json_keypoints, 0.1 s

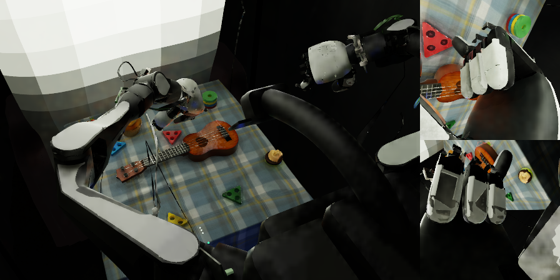R 414 -367 153, 1 0 -100, -45 -89 -1, 56, tips 40 115 72, 44 38 85, 26 79 3, 39 82 -12, 57 74 -22. L 552 4 52, 7 34 -94, 31 -90 -30, 42, tips 23 -106 81, 23 -42 87, 19 -76 14, 35 -75 4, 52 -75 -7. Camera -245 248 857, 62 -29 -73, -42 -91 0
{"right": {"points": [412.7, -367.8, 273.5, 430.5, -333.3, 153.7, 396.5, -401.5, 153.2], "thumb": [39.7, 115.4, 71.7], "index": [44.2, 37.6, 85.3], "middle": [25.9, 79.4, 3.4], "ring": [39.1, 81.9, -12.1], "little": [56.6, 73.6, -21.6]}, "left": {"points": [542.7, -37.2, 164.1, 561.1, -24.2, 42.2, 542.2, 31.5, 61.0], "thumb": [22.9, -105.7, 81.4], "index": [23.3, -42.4, 87.3], "middle": [18.7, -76.0, 14.2], "ring": [35.1, -75.4, 3.6], "little": [51.8, -74.9, -6.9]}}

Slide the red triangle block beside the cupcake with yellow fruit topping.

{"right": {"points": [412.6, -367.9, 273.5, 431.6, -331.4, 153.8, 395.5, -403.5, 153.2], "thumb": [39.8, 114.9, 71.7]}, "left": {"points": [535.8, -24.3, 162.4, 557.4, -9.5, 41.7, 540.4, 43.7, 59.4], "thumb": [22.8, -106.3, 81.5], "index": [23.2, -41.7, 87.5]}}
